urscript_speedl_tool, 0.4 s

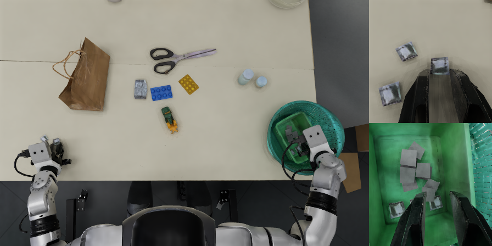R 442 783 75, 11 86 51, 89 -31 34, 22. L -362 844 64, -16 67 73, 97 -1 23, 19. Camera 855, 6 98 17, 100 -6 0

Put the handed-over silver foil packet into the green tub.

speedl(in_tool([0.160, -0.081, -0.141, 0.45, 0.60, 0.21]), a=5) # right
rq_move(187) # right
speedl(in_tool([0.078, 0.160, -0.088, -0.36, 0.37, 0.24]), a=5) # left
rq_move(239) # left
